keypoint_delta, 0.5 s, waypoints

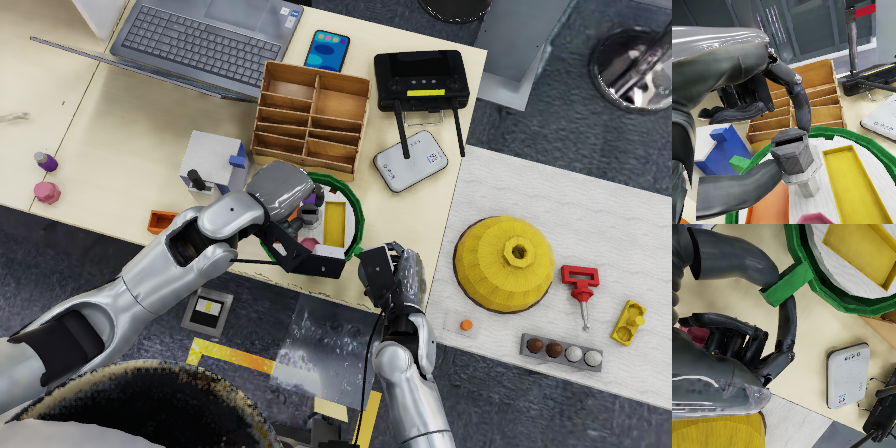R 57 920 214, -71 57 43, 52 1 85, 13, tips 63 133 72, 21 147 110, 8 114 53, -11 115 52, -33 111 53. L -47 844 272, 27 96 6, -71 24 -67, 33, tips 47 -110 96, 15 -145 116, -6 -101 57, -21 -103 55, -45 -99 55. Camera 1002, 0 96 29, 100 0 0

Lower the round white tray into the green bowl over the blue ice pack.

R501500500506500511492500489i500500500 L506511500519493520472510477t500500500i500500500
